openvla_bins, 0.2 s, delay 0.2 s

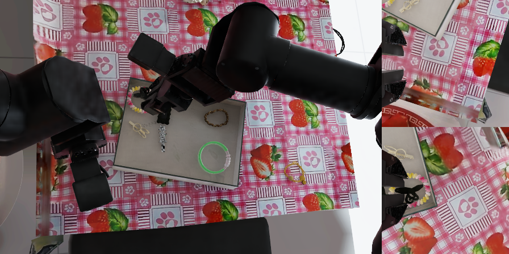R -91 -67 843, -50 7 86, 39 -87 30, 11. L -217 40 733, -24 22 95, -92 27 -29, 22. Camera 858, 23 -22 -95

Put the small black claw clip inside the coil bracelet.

127 129 133 128 128 128 0 128 128 128 128 128 128 63
